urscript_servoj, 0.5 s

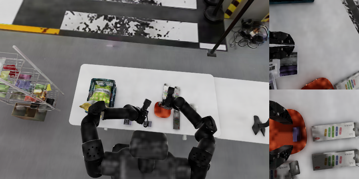R joints -49 -32 67 -69 -121 36 -61, 460 -183 51, 12 -3 -99, -22 -97 0, 60. L joints -62 24 -102 -93 107 21 70, 414 39 79, 47 8 -88, -32 -91 -26, 2. Camera 36 59 1457, 37 2 -93, 8 -100 1
servoj([-0.8537, -0.5540, 1.1753, -1.2035, -2.1037, 0.6350, -1.0598]) # right
rq_move(98) # right
servoj([-1.0890, 0.4125, -1.7826, -1.6238, 1.8617, 0.3705, 1.2208]) # left
rq_move(249) # left

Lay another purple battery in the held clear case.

servoj([-0.8506, -0.5034, 1.2067, -1.1001, -2.0462, 0.6301, -0.9733]) # right
rq_move(97) # right
rq_move(255) # left
